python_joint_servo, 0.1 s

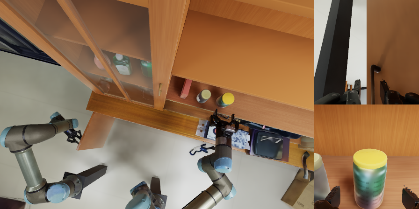R joints 46 -84 98 -162 -53 159, 676 -550 869, 90 -4 -43, -4 -100 0, 87. L joints 108 -31 108 -113 -116 163, 293 420 192, -55 -65 -53, 77 -64 0, 31. Camera 444 -223 1919, 18 4 -98, 22 -98 0
right.servo_j([0.799, -1.472, 1.716, -2.822, -0.918, 2.782])
right.gripper.move(0.087)
left.servo_j([1.893, -0.541, 1.883, -1.971, -2.030, 2.844])
left.gripper.move(0.031)

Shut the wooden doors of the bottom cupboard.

left.servo_j([1.862, -0.556, 1.947, -2.028, -2.049, 2.828])
left.gripper.move(0.024)
